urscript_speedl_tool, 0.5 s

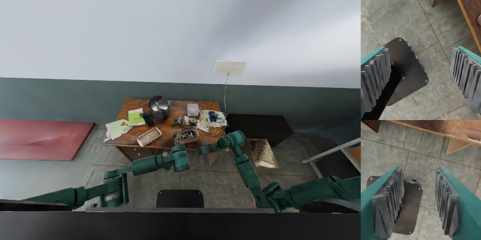R 175 746 310, -5 96 26, 98 0 21, 28. L -70 745 248, -22 97 14, 52 -1 85, 54. Base. Camera 1084, 0 79 61, 100 0 0

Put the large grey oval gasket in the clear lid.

speedl(in_tool([0.000, 0.000, 0.000, 0.00, 0.00, 0.00]), a=5) # right
rq_move(169) # right
speedl(in_tool([0.000, 0.000, 0.000, 0.00, 0.00, 0.00]), a=5) # left
rq_move(82) # left
set_base([0.046, -0.018, 0.000])
